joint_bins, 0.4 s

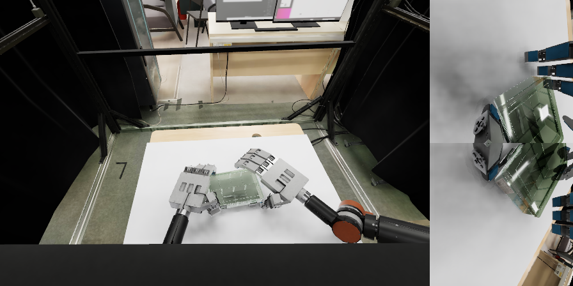R joints 122 -65 10 76 -112 -33 -35, 453 -169 31, 18 3 -98, -97 -18 -18, 140, tips -101 -33 150, -162 -199 128, -134 -217 126, -104 -235 124. L joints -90 -104 -26 65 -82 53 -103, 415 26 31, -3 -7 -100, 95 31 -5, 102, tips -102 40 146, -145 187 137, -107 189 140, -54 161 136. Torso joints 453. Base. Head 0 50. Camera 129 -1 701, 64 1 -77, 0 -100 -1

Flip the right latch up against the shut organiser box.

127 126 128 127 129 128 126 254 128 128 128 128 128 128 128 128 128 128 128 128 128 128 128 128 128 128 128 167 128 128 128 128 128 128 128 128 128 128 128 128 128 128 128 128 128 128
